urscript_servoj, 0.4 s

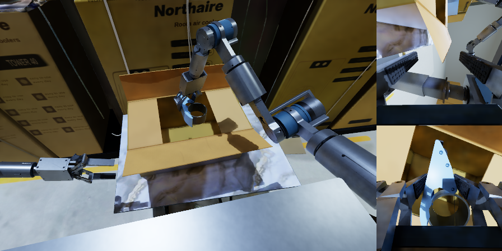R joints 164 -96 -113 -49 23 104 4, 608 -111 321, 27 11 -96, 34 -94 -1, 57. L joints -96 -76 88 -98 -91 98 -13, 357 179 318, -8 -96 -26, -2 -26 97, 92. Torso joints 147. Base. Head -12 52. Camera 51 -12 893, 61 -12 -78, -20 -98 0
servoj([2.8710, -1.6686, -1.9681, -0.8628, 0.4036, 1.8087, 0.0774]) # right
rq_move(98) # right
servoj([-1.6735, -1.3218, 1.5338, -1.7158, -1.5880, 1.7096, -0.2290]) # left
rq_move(4) # left
set_torso([0.147])
set_base([0.000, 0.000, 0.0000])
set_head([-0.2022, 0.9001])

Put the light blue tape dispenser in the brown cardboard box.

servoj([2.7515, -1.6680, -1.9720, -0.8329, 0.3524, 1.6687, 0.0442]) # right
rq_move(210) # right
rq_move(3) # left
set_base([0.000, 0.000, -0.0003])
set_head([-0.2000, 0.8985])
